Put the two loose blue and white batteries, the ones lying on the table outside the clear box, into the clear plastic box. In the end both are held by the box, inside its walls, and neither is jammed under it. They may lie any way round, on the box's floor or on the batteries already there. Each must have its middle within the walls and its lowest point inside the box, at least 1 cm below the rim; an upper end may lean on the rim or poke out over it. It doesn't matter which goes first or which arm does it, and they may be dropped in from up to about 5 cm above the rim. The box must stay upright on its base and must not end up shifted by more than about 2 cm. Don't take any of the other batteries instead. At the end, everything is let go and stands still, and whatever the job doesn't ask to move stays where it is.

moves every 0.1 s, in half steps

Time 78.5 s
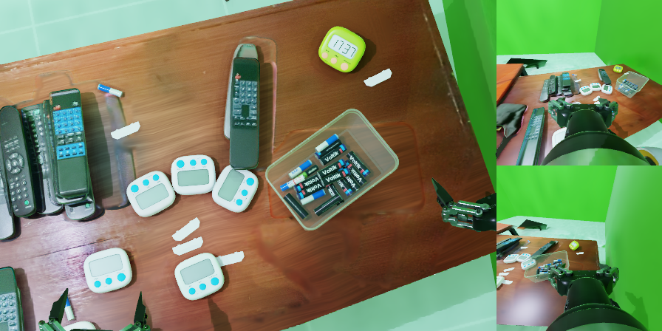C574 R578764329469555577593501537104e594711181 L448766284504558581600500495104e445691138

L488516497489492501460
L475534493477484500460
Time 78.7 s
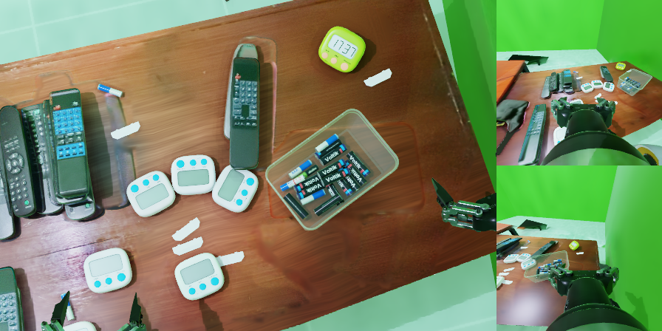C574 R578764329469555577593501537104e594711181 L446770283501563577600500498085e445692139

L470536497473478499460e489534530
L465538500471476498460e481542538
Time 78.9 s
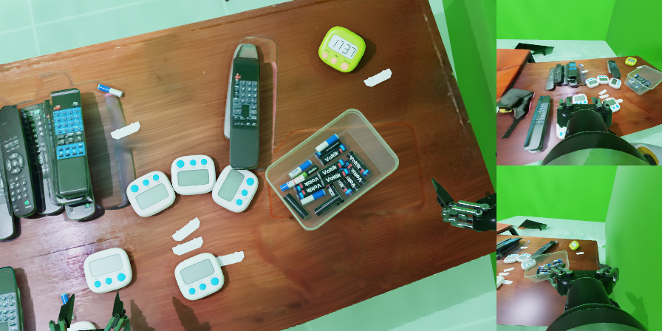C574 R578764329469555577593501537104e594711181 L442774281495572570600499508058e446695142

L469540499470480497465
L468540501472478496477
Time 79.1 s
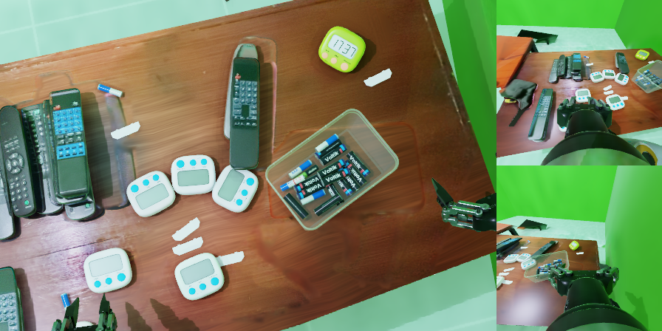C574 R578764329469555577593501537104e594711181 L440779280491579560599499516034e443700146

L463542500473476494491e355526577
L463544498470480496500e321514594
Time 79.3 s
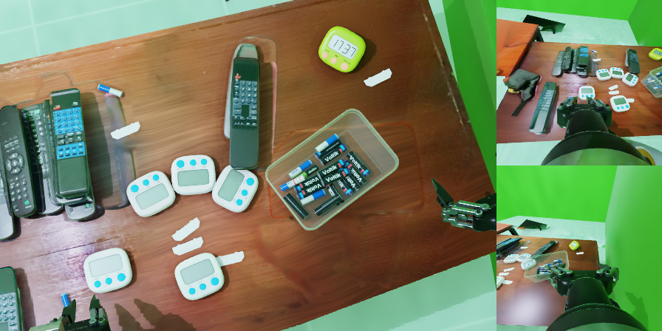C574 R578764329469555577593501537104e594711181 L437783280489585552597497525029e432703153

L464544496468482495500e360512597
L469538499474486497500e416514582
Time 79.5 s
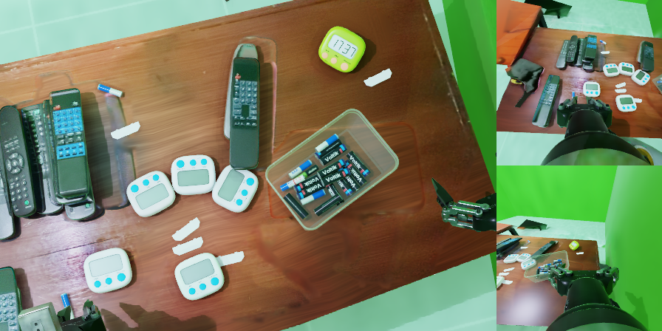C574 R578764329469555577593501537104e594711181 L433787279488590541595498531029e419704162

L472528504482488497500
L485516502490494497500
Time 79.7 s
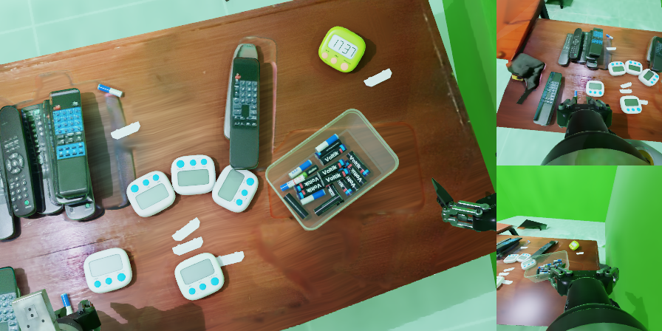C574 R578764329469555577593501537104e594711181 L432790279488593535594499535029e416705166

L485512502492494498500e466498530
L486514498490492497500e461494535
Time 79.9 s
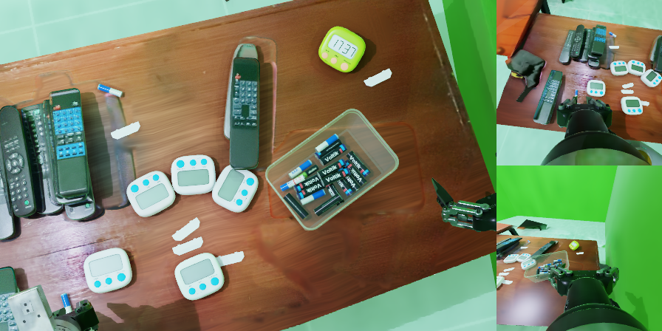C574 R578764329469555577593501537104e594711181 L431791278489594532593498537029e413705169

L483514501492494500500
L489512501492494498500
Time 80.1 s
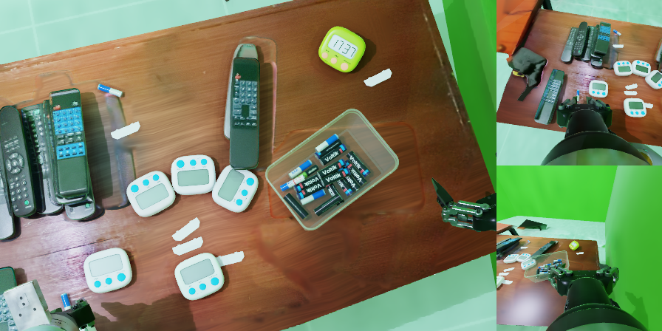C574 R578764329469555577593501537104e594711181 L430792278488595530592499539029e411705171

L490512499492494498500e468494530
L487512502492494498500e457486535
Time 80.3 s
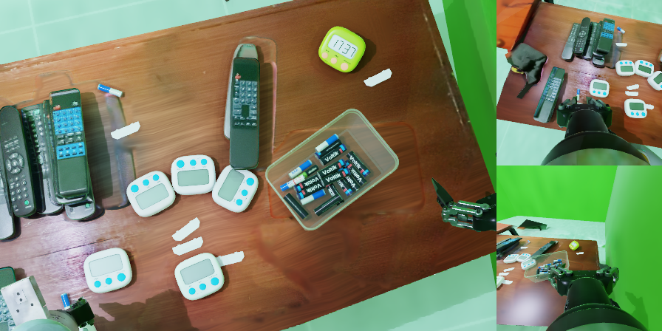C574 R578764329469555577593501537104e594711181 L429794278490596526591499542029e409705174

L483512501492496500500
L491508502
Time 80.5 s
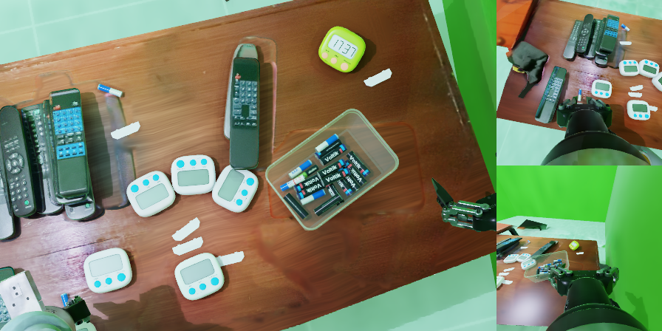C574 R578764329469555577593501537104e594711181 L428795278490597524590499543029e406704177

L496502501e475486514
Le476486512
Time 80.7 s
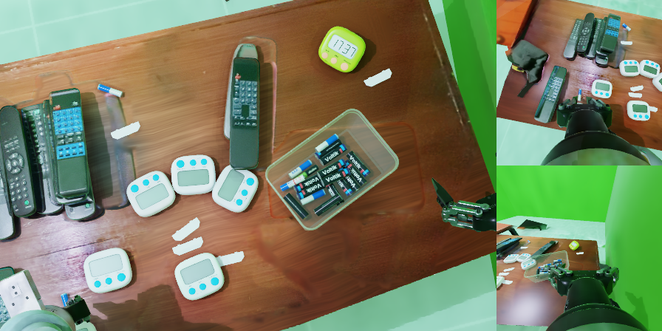C574 R578764329469555577593501537104e594711181 L428795278490597523590499544029e405704177

L496498501
hold
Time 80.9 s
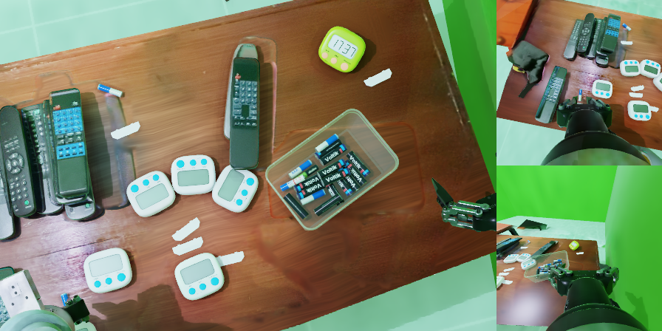C574 R578764329469555577593501537104e594711181 L427795278489597523590499543029e404703178

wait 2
L493520504
L488540507
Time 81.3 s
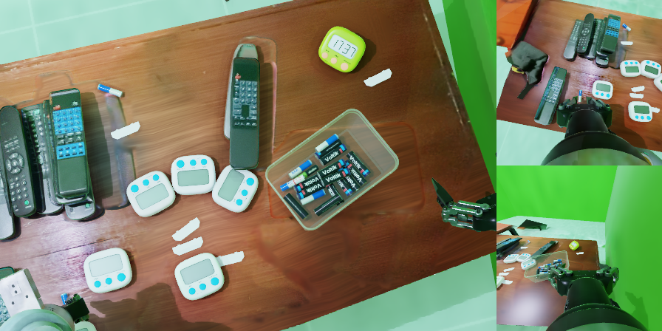C574 R578764329469555577593501537104e594711181 L427797279489597524590499543029e403703179

L488544505e471488529
L494536505e463482535
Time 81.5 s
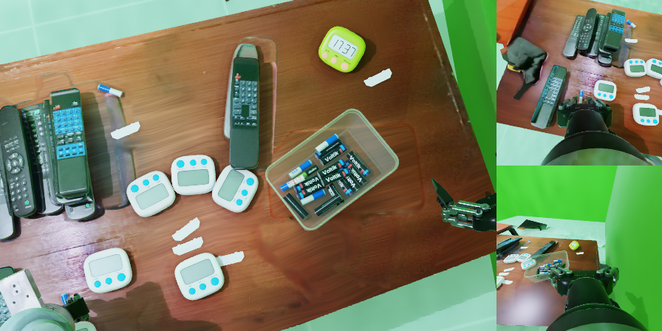C574 R578764329469555577593501537104e594711181 L426801279489597524590499544029e401702181

L493524504
L500518500
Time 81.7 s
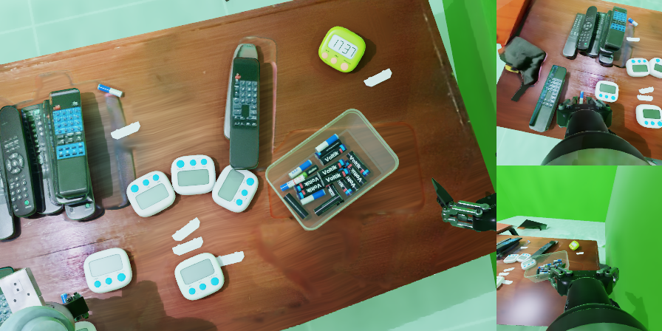C574 R578764329469555577593501537104e594711181 L426803279489597523590500543029e400701184

L498510499500500500472e483490514
L499504502501500498472e482488511
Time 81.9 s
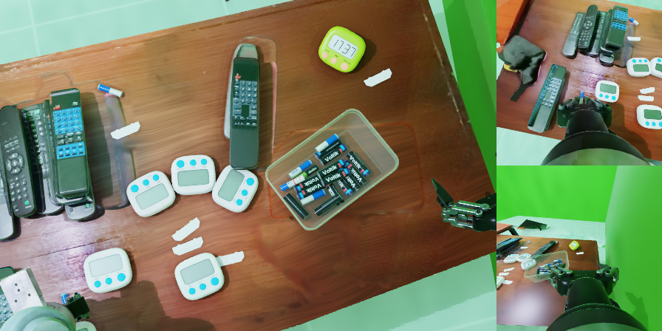C574 R578764329469555577593501537104e594711181 L425804280489597523590499543014e398701185

L498500499500500500482
L501500498500500500492
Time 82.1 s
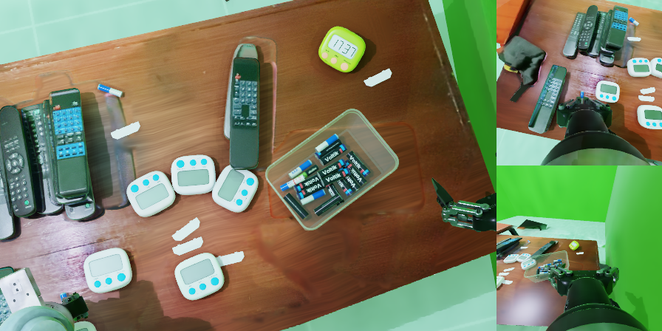C574 R578764329469555577593501537104e594711181 L425804280489597524590499543009e398700185

L502502499500500500492
L502502499500500500492
L502488501
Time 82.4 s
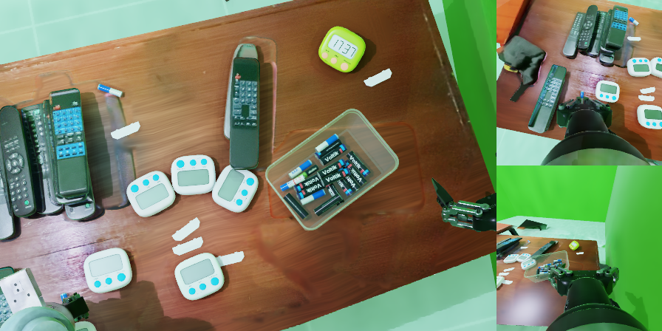C574 R578764329469555577593501537104e594711181 L425804279489597523590499543009e397700185

L500472500
L507442504e469472514
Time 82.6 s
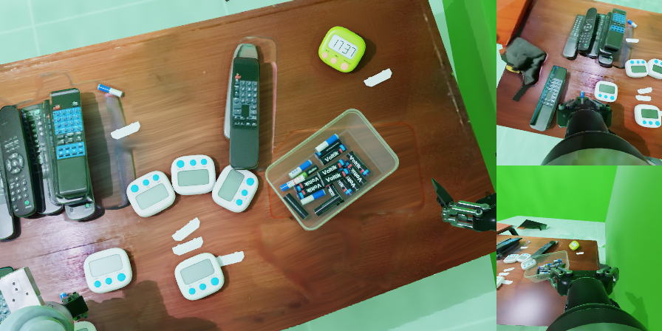C574 R578764329469555577593501537104e594711181 L426800279489597523590499544009e396699186

L516424509e463468521
L515446515
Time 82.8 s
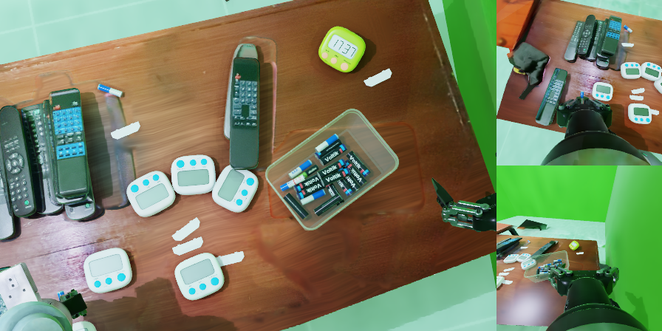C574 R578764329469555577593501537104e594711181 L427794280489597523590500544009e393696187

L510480509
hold
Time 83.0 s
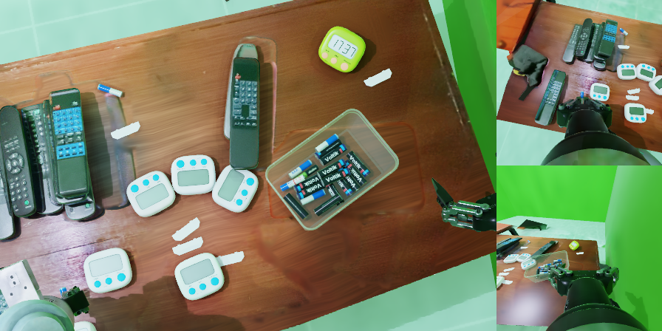C574 R578764329469555577593501537104e594711181 L428792281490597524590499543009e393696188

hold
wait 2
L514480508502502501492
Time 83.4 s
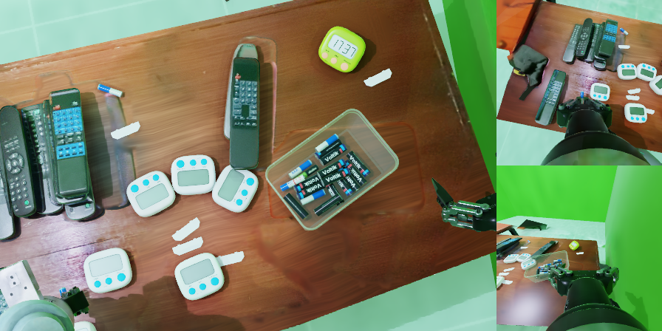C574 R578764329469555577593501537104e594711181 L428792281489597524590499543009e392696188

L529462515502504501492
L547450524504506499492e494502529
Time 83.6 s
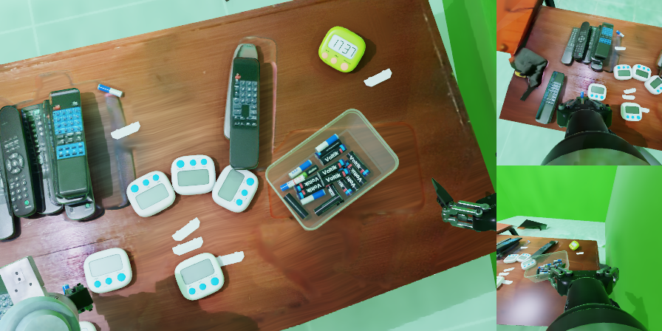C574 R578764329469555577593501537104e594711181 L431788282489596524591500542009e393696189

L552450528506508500492e493504538
L556456531506508502492
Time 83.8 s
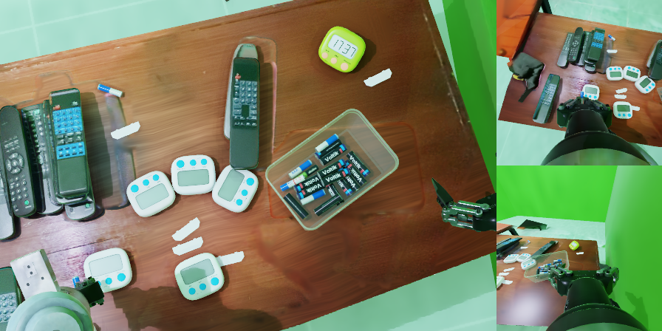C574 R578764329469555577593501537104e594711181 L435783285489596526592500540009e392697193

L560466530504506501492
L568478532504506499492e518528547
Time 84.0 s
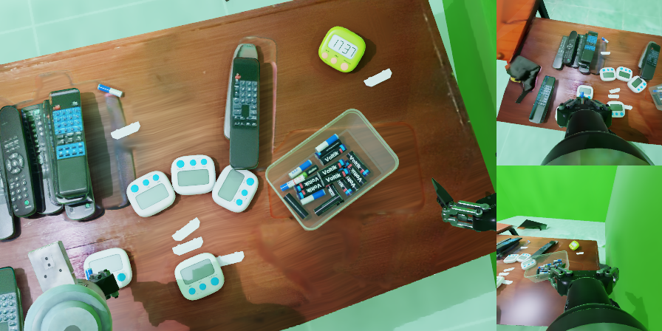C574 R578764329469555577593501537104e594711181 L441780287489595527592500538009e395700196

L565484533506508500492e516524553
L565492535506508502492
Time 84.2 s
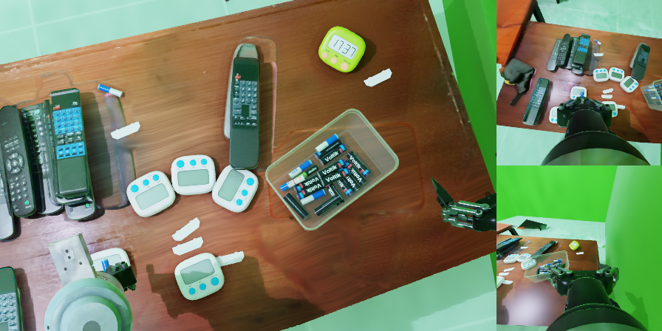C574 R578764329469555577593501537104e594711181 L448779291489595530593499536009e397703201

L565498533504506501492
L566502531504506501492e533530551
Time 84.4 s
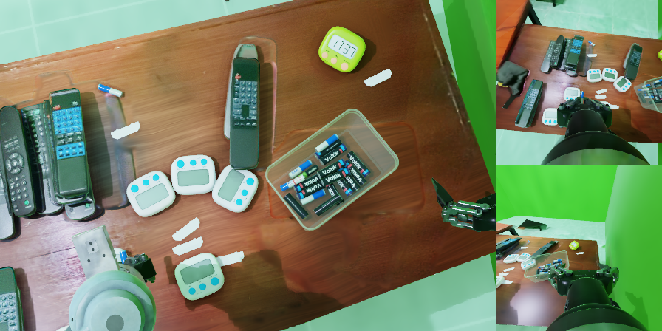C574 R578764329469555577593501537104e594711181 L453779293489595531594499535009e400706204

L563500533504506501492e528522554
L565500533504508501492
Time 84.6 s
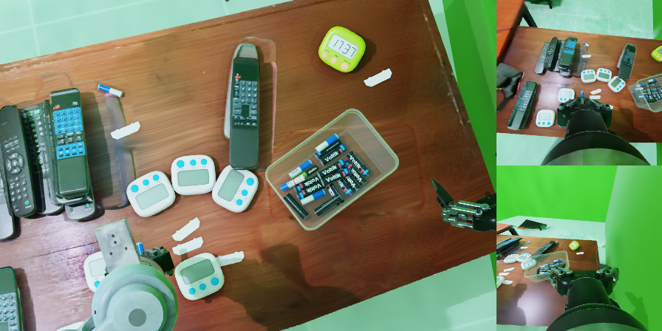C574 R578764329469555577593501537104e594711181 L459779296490594532595499533009e402708209

L565500535504506501492
L563502533504506501492
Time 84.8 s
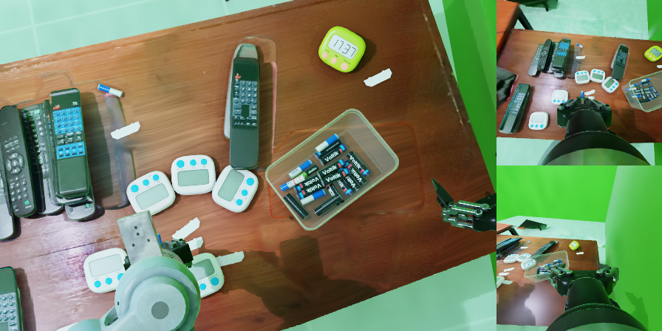C574 R578764329469555577593501537104e594711181 L467778300490593534595499530009e408712214

L563502533504506501492e536518548
L562502530504506501492e535514552
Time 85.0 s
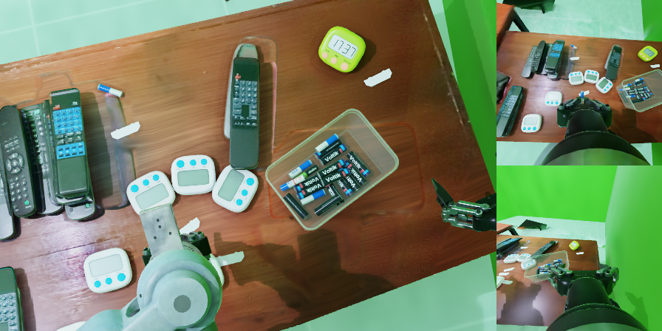C574 R578764329469555577593501537104e594711181 L473779303491593536596499528009e412714219

L563500533504506501492
L563500533504506501492
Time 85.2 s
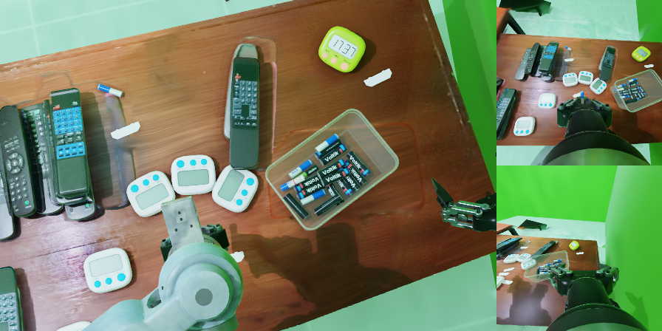C574 R578764329469555577593501537104e594711181 L478778306491592537596499527009e415715222

L563500533504506501492
L561502532504506501492
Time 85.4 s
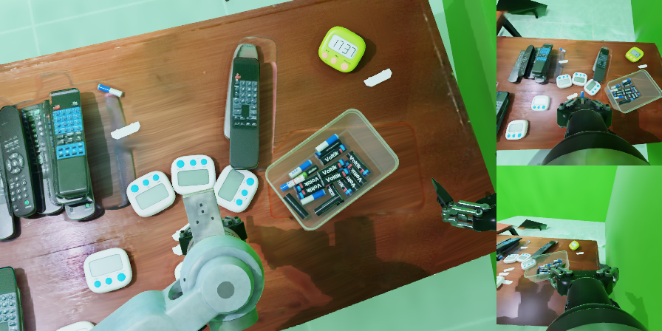C574 R578764329469555577593501537104e594711181 L486778310492592539597499524009e421717227

L561502532506508502492
L562502530505508504492
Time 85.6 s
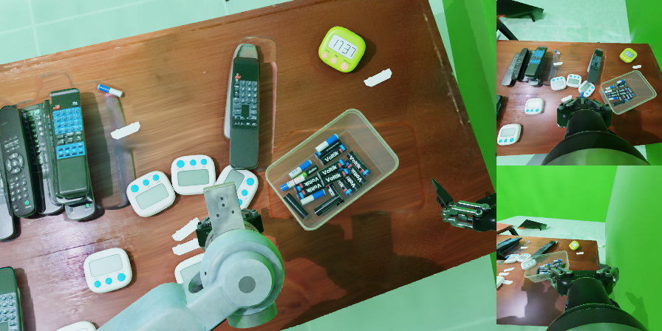C574 R578764329469555577593501537104e594711181 L492778313492591541598499522009e426718230

L566502530504506501492e542500550
L566502531504506501492e541496551
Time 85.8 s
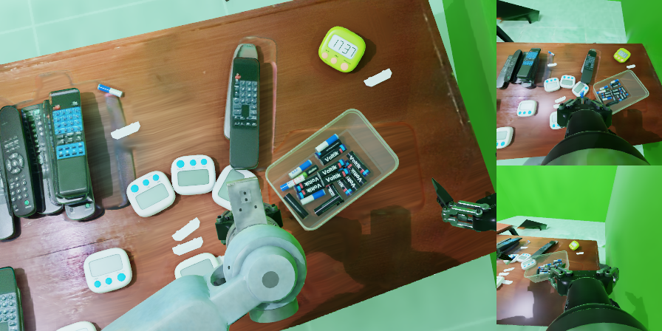C574 R578764329469555577593501537104e594711181 L499778316492590542598499520009e430719235

L560500536504506501492
L563502533504506501492
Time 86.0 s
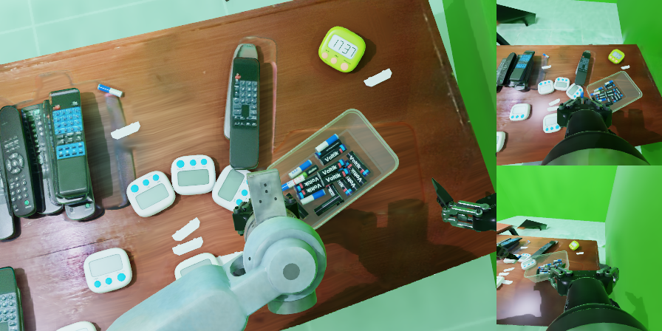C574 R578764329469555577593501537104e594711181 L505778319493590544598499518009e435719239

L563502535504506501492
L564506531504506501492
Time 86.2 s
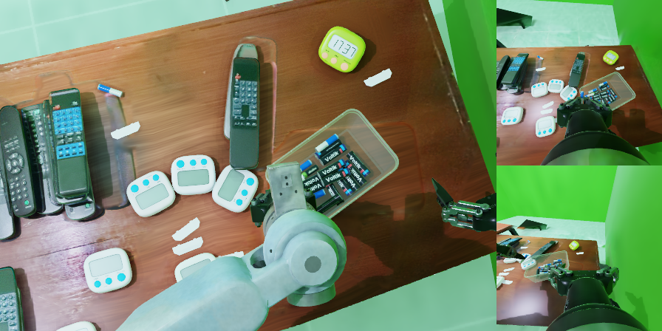C574 R578764329469555577593501537104e594711181 L511779322494589545599499516009e440718242

L561510532504506501492e542488543
L560520530504506501492e537486544
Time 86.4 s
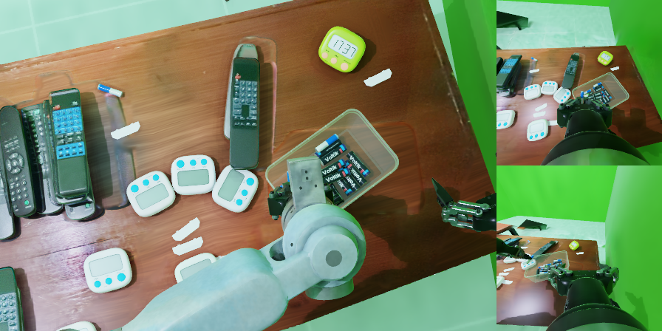C574 R578764329469555577593501537104e594711181 L518780325495588546599499514009e444718246

L551522531506506502492
L532518518
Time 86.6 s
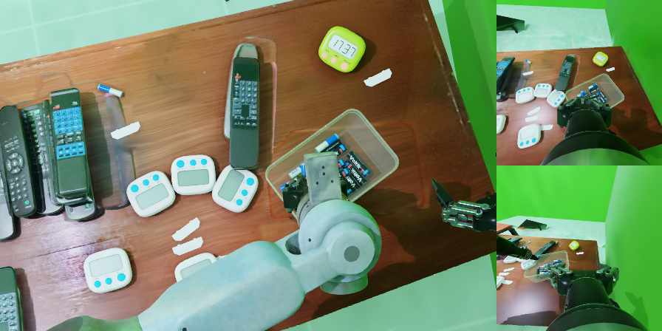C574 R578764329469555577593501537104e594711181 L522781328495588548599499512009e447717249

L525520514502504501492
L527520514
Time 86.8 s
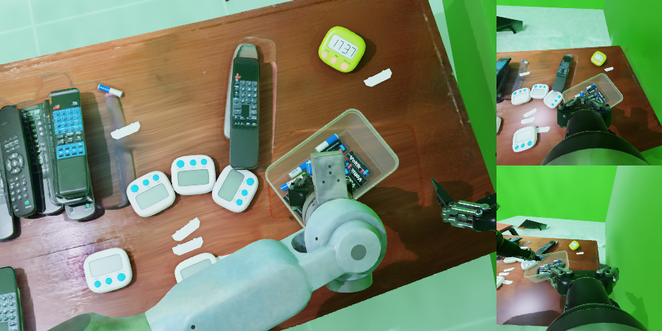C574 R578764329469555577593501537104e594711181 L525783329496587549599499511009e449716250

L522516510e514486525
L518514509502502501492e509486527
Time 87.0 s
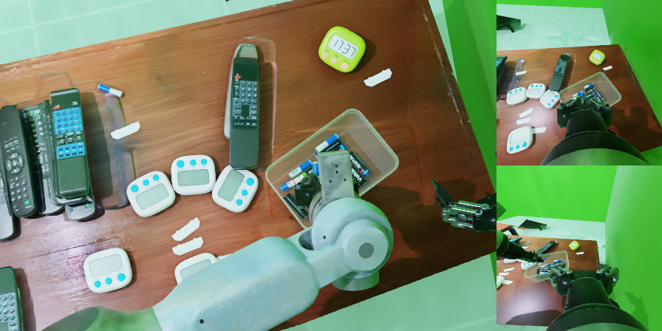C574 R578764329469555577593501537104e594711181 L527785330496587549599498511009e450715252

L515510513
L511508505
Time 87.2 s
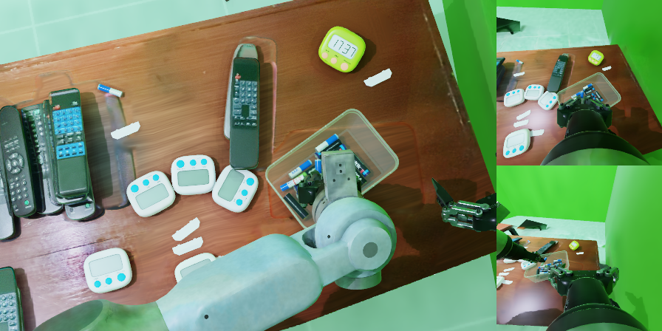C574 R578764329469555577593501537104e594711181 L528786331496587549599499510009e451714253

L506502502500502500520
L502498501500502500520
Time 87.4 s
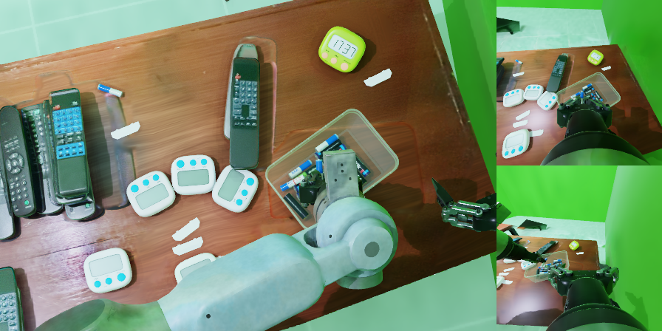C574 R578764329469555577593501537104e594711181 L528786331496587549600499510011e451714253

L501484496500500500517e491488518
L502472492500500500505e488486521
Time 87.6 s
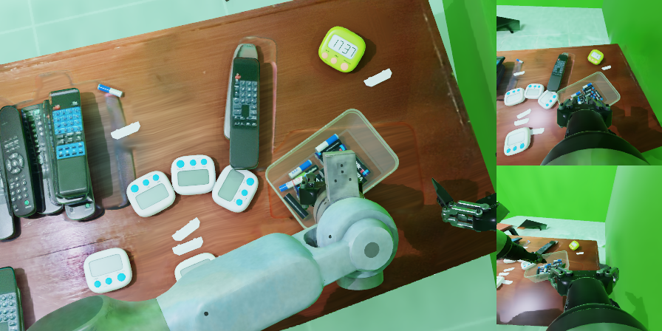C574 R578764329469555577593501537104e594711181 L528785330496587549599499510028e450713255

L504476499
L504492499
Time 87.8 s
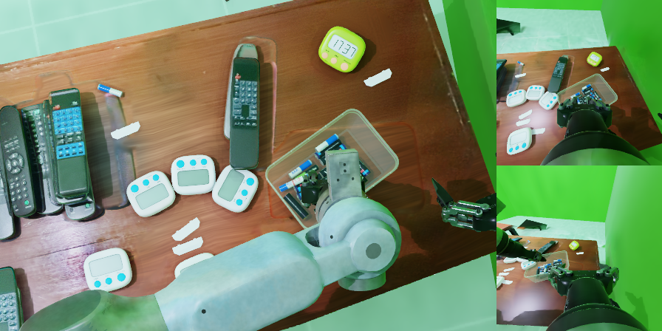C574 R578764329469555577593501537104e594711181 L529783330496587549600499510028e450712256

hold
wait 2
L486492506500496500500
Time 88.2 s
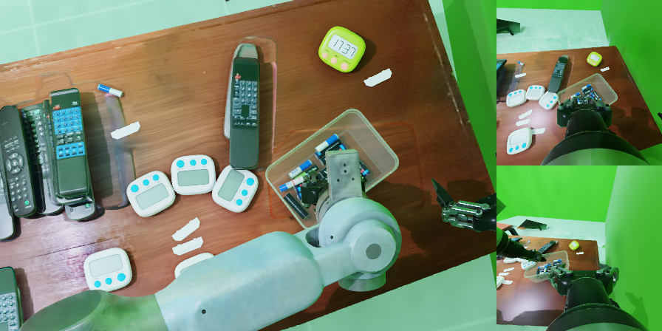C574 R578764329469555577593501537104e594711181 L528783330496587549600499510028e450712256

L471484514500492500500
L451484525498488499500
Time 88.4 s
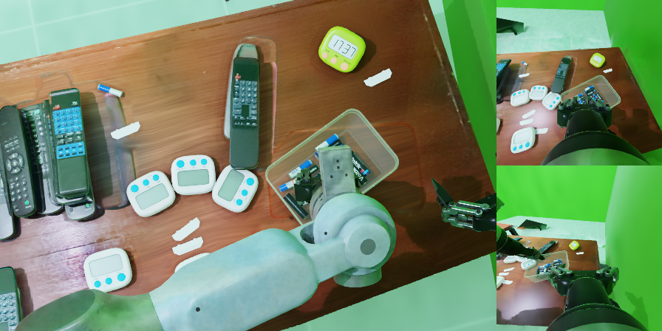C574 R578764329469555577593501537104e594711181 L525781331494587549599499513028e448712256

L443488531498486499500
L436492534498484499500e468482518
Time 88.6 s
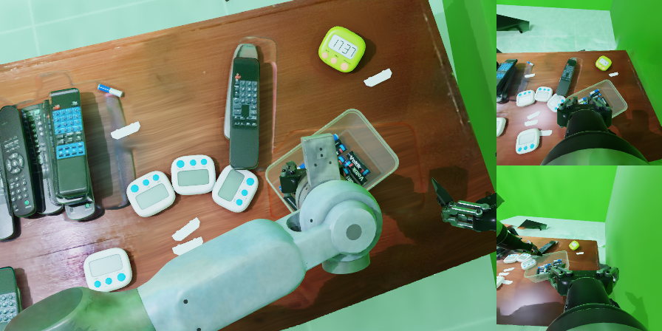C574 R578764329469555577593501537104e594711181 L519781334492588547598499518028e445711257

L439494532498484499500e467480520
L433494537500484500500
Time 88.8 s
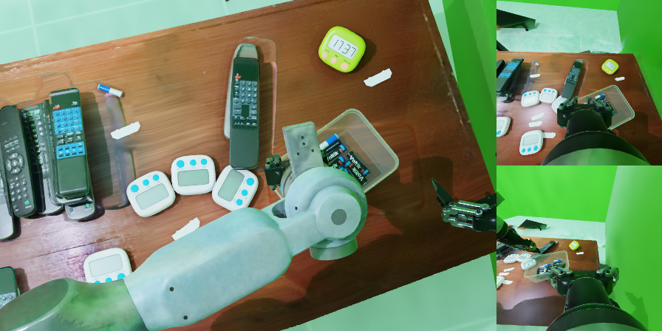C574 R578764329469555577593501537104e594711181 L514780336490588546597499522028e443710259

L436498534498484499500
L434498533498484499500
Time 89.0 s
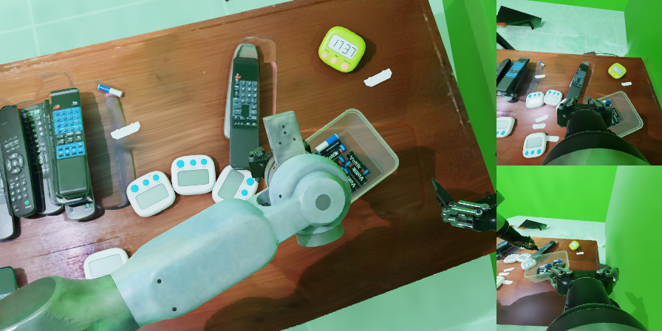C574 R578764329469555577593501537104e594711181 L506780340487589545596499529028e440709259

L436496536498484499500
L434498535498484499500e472478517
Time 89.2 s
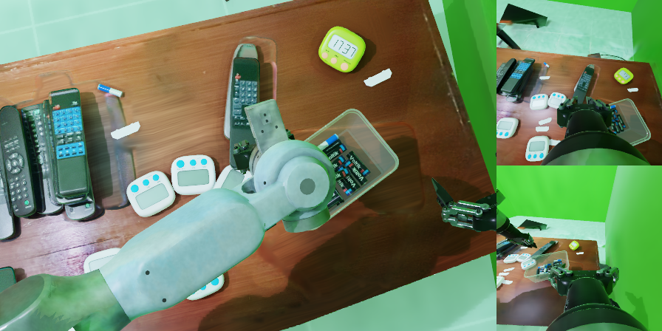C574 R578764329469555577593501537104e594711181 L500780343485589543594499534028e437707260

L434498535498484499500e471476521
L433496537498484499500
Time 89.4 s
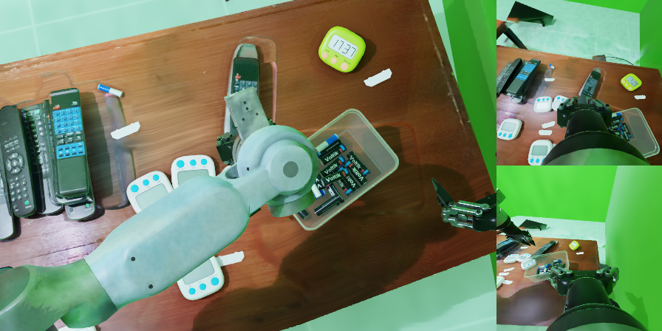C574 R578764329469555577593501537104e594711181 L493780346483589541592499539028e434705262

L436498534498484499500
L436498536498484499500
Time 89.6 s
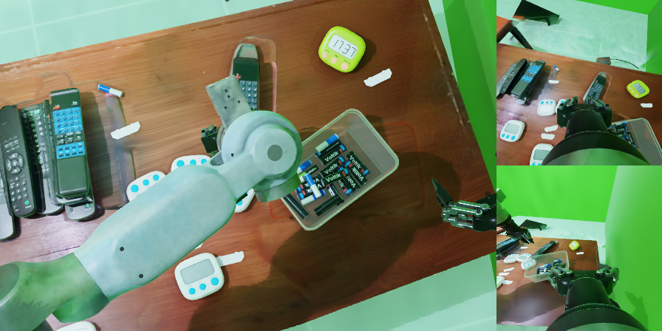C574 R578764329469555577593501537104e594711181 L487780349481590539590500544028e433704262

L436500534499484498500
L434498535499484498500e475476516
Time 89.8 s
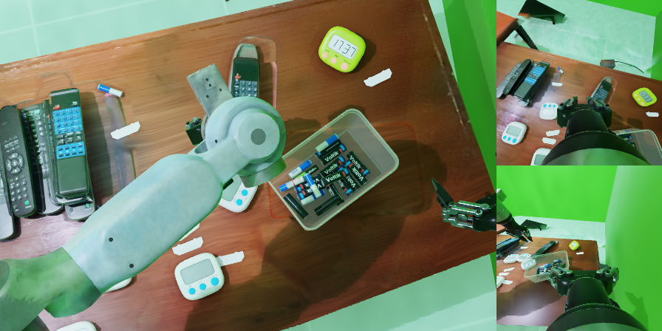C574 R578764329469555577593501537104e594711181 L481781352480590537587499549028e431703263

L434498533498484499500e476474518
L433496537500486500500
